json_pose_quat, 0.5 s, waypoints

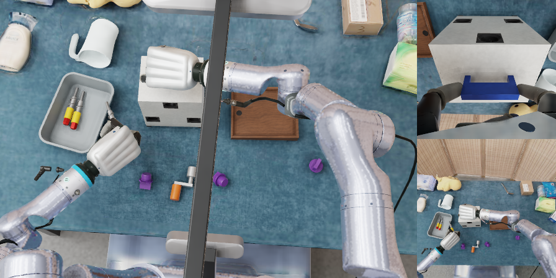R 460 112 192, 31 2 -95, -7 100 0, 69, tips 1 91 125, -10 150 141, -17 88 82, -34 80 76, -54 84 76. L 352 231 83, 60 19 -78, 47 -87 15, 13, tips -10 102 116, 7 115 144, 12 80 78, 30 77 73, 48 81 67. Camera 2 -10 1221, 30 3 -95, 9 -100 0
{"right": {"position": [0.460, 0.112, 0.192], "rotation": [0.158, -0.034, 0.987, 0.007], "gripper": 0.069, "thumb": [0.001, 0.091, 0.125], "index": [-0.010, 0.150, 0.141], "middle": [-0.017, 0.088, 0.082], "ring": [-0.034, 0.080, 0.076], "little": [-0.054, 0.084, 0.076]}, "left": {"position": [0.352, 0.231, 0.083], "rotation": [0.013, -0.907, -0.255, -0.334], "gripper": 0.013, "thumb": [-0.010, 0.102, 0.116], "index": [0.007, 0.115, 0.144], "middle": [0.012, 0.080, 0.078], "ring": [0.030, 0.077, 0.073], "little": [0.048, 0.081, 0.067]}}

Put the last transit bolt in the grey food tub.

{"right": {"position": [0.460, 0.113, 0.192], "rotation": [0.157, -0.036, 0.987, 0.008], "gripper": 0.023, "thumb": [0.001, 0.090, 0.125], "index": [-0.010, 0.149, 0.141]}, "left": {"position": [0.401, 0.293, 0.084], "rotation": [0.016, -0.891, -0.333, -0.308], "gripper": 0.000}}
